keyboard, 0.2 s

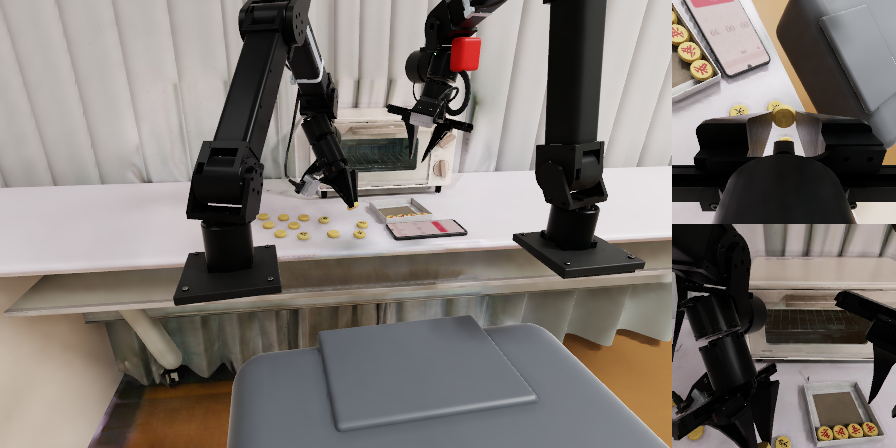R 166 191 784, -25 96 -15, 91 17 -38, 22. L 34 282 758, 41 77 -48, -34 -36 -87, 24. Camera 352, 0 40 92, 100 0 0

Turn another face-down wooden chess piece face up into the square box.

R> a29 s5 L> d11 r14 w2 k6 q5 l19 x11
